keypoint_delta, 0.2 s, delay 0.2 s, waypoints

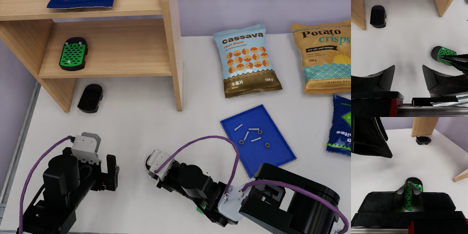R -127 799 260, -82 23 53, 51 -14 85, 6. L -263 765 257, 17 57 80, 98 0 -21, 82. Camera 852, -7 88 46, 100 8 0

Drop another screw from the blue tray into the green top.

R502508499503501505496503494 L501500500502500500493500500
